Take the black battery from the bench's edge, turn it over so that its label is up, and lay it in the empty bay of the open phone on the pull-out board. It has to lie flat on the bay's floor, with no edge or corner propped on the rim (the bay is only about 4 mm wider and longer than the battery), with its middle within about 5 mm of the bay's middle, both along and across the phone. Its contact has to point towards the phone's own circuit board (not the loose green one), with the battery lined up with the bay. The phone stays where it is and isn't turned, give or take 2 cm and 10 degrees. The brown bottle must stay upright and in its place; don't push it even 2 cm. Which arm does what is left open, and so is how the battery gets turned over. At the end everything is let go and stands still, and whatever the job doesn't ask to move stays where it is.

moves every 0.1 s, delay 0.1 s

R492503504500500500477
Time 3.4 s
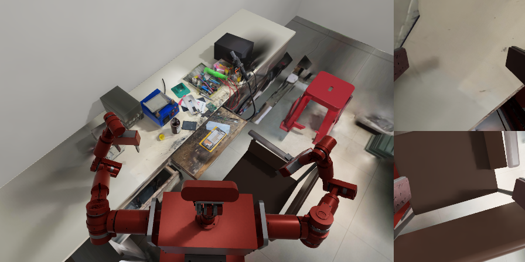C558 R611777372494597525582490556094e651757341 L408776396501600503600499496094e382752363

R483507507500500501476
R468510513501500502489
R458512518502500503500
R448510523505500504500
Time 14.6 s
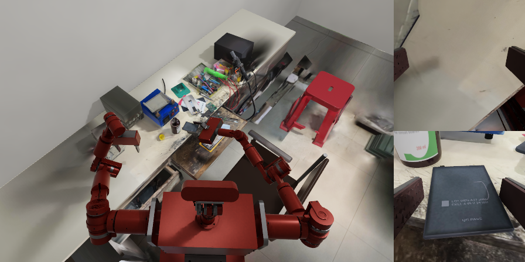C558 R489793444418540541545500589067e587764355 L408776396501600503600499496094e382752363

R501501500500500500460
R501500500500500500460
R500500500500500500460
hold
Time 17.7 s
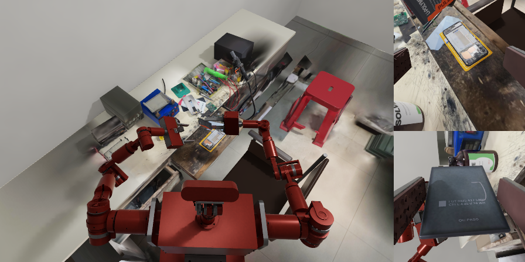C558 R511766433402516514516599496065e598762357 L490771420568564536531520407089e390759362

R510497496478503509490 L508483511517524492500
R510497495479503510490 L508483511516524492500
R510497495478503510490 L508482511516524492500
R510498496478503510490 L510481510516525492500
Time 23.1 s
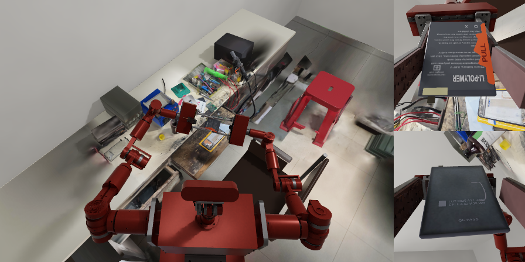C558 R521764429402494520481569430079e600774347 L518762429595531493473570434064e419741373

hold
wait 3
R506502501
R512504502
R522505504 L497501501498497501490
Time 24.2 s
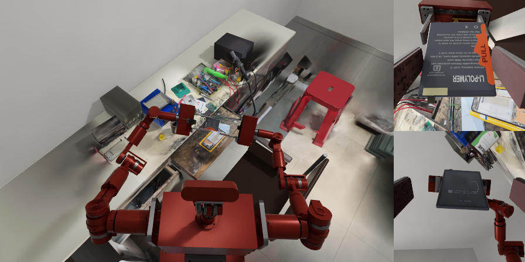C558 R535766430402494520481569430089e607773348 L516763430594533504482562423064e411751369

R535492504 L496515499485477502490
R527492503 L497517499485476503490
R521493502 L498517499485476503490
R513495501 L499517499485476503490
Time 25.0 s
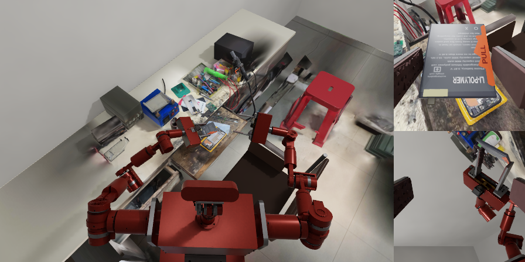C558 R551763431402494520481569430089e616769350 L513778430571553545542519411064e411768359

L502522498485476503490
L504528499485477502490
L506533500485479502490
L509538503492488501490e517499497
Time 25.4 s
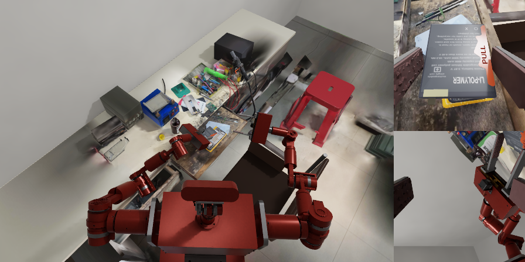C558 R551763431402494520481569430089e616769350 L515789429551568553570502429064e426771355

L512539505498496500490e503502497
L510532509
L511521511
L509514509
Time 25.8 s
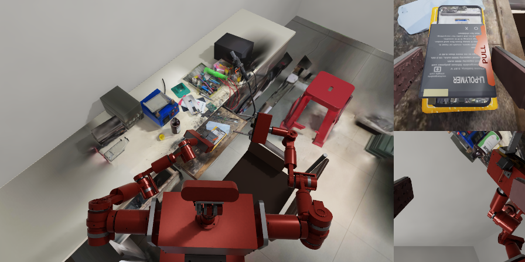C558 R551762431402494520481569430089e616769350 L519804431547571553575499434064e431771354

L507508507
L505505505
L504502504e500494505
L502501502e498495505
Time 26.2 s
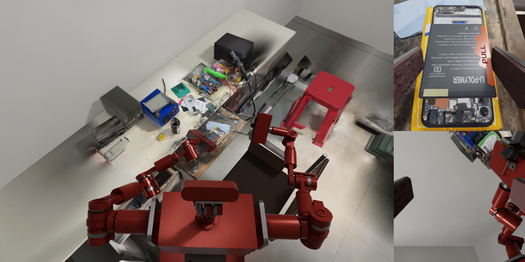C558 R551762431402494520481569430089e616769350 L522807434547571553575499434064e433770354

hold
hold
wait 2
L501501503501500499490
L502502506502501498490
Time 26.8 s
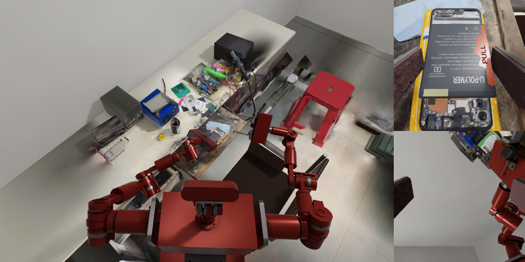C558 R551762431402494520481569430089e616769350 L523807434547570553575499434064e433769355

L502503507
L503504506
L503503503
L503501502
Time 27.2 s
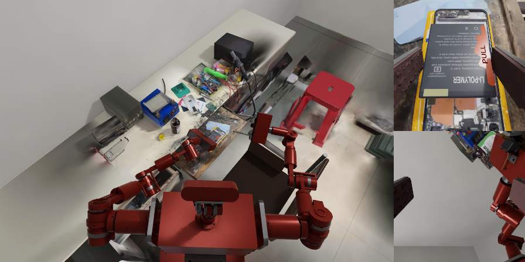C558 R551762431402494520481569430089e616769350 L523809437548569554575499434064e433769355

hold
hold
hold
hold
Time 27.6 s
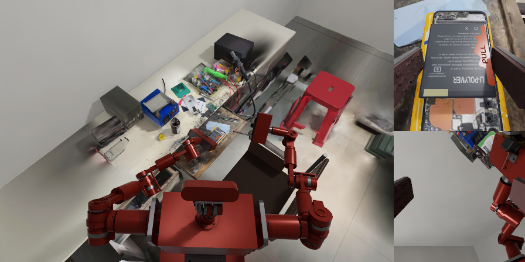C558 R551762431402494520481569430089e616769350 L524809437549569554575499434064e433769355

L501500501
L503501502501500499490
L504502502
L504503503502500499490
L504504503
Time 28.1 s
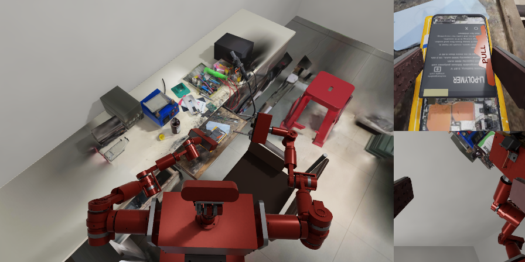C558 R551762431402494520481569430089e616769350 L525809438550567555574500433064e434768355

L503504503
L503503503
L502502503
L502502502
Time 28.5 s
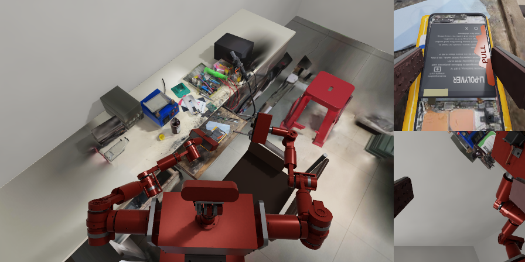C558 R551762431402494520481569430089e616769350 L526811439550567555574500433064e435768355

L502501501
hold
hold
hold
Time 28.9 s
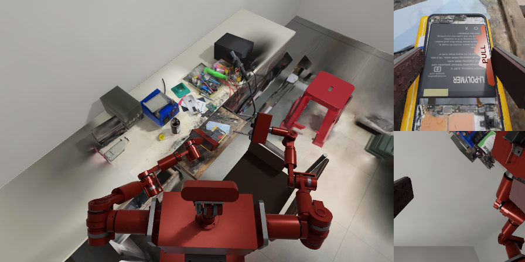C558 R551762431402494520481569430089e616769350 L527811440550567555574500433064e436768355

hold
L500500500500499500515
L499500500500499500515
L500500500500500500511
hold
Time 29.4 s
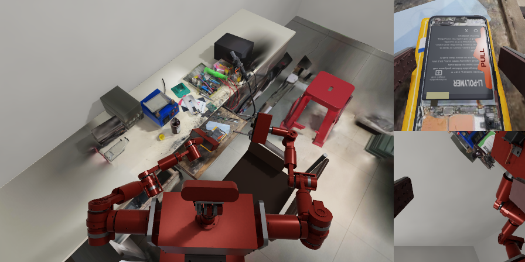C558 R551762431402494520481569430089e616769350 L527811440550567556575500434079e436768355

hold
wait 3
L499496499
L499492499
L496486496
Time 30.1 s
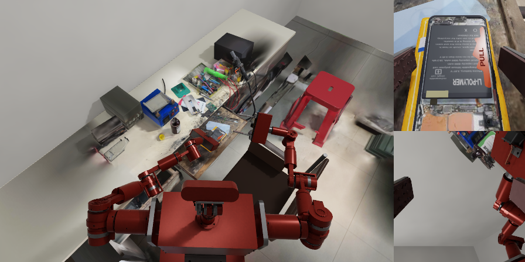C558 R551762431402494520481569430089e616769350 L527810440550567556575500434079e436768355

L494482493
L490481489
L488480485
L488484486
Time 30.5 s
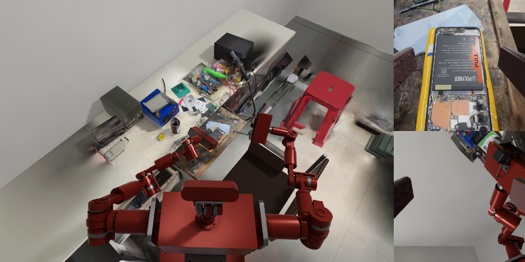C558 R551762431402494520481569430089e616769350 L524802436550566556575500434079e433769355

L490486489
L492490492
L495493495
L498497498
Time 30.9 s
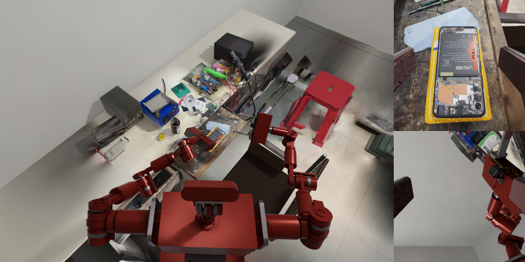C558 R551762431402494520481569430089e616769350 L520796432550566556575500434079e429770355

hold
hold
hold
hold
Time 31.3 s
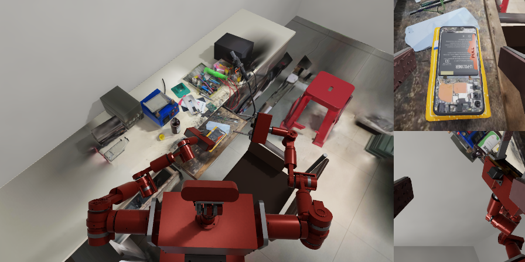C558 R551762431402494520481569430089e616769350 L520796432550566556575500434079e429770355

hold
hold
hold
hold
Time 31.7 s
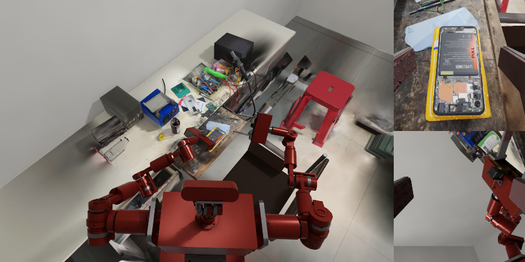C558 R551762431402494520481569430089e616769350 L520796432550566556575500434079e429770355

hold
hold
hold
hold
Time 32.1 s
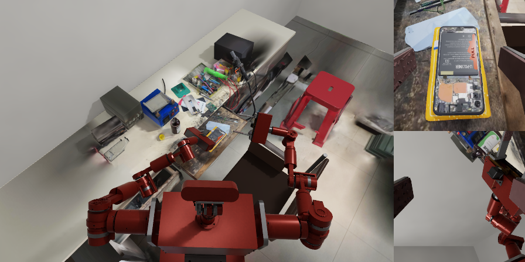C558 R551762431402494520481569430089e616769350 L520796432550566556575500434079e429770355

hold
hold
hold
hold
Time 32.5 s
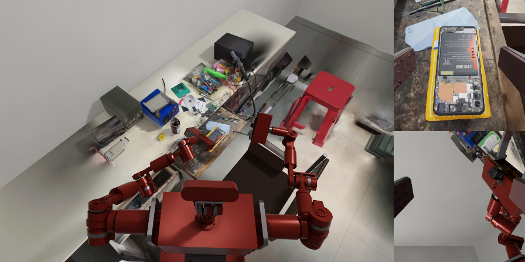C558 R551762431402494520481569430089e616769350 L520796432550566556575500434079e429770355

done
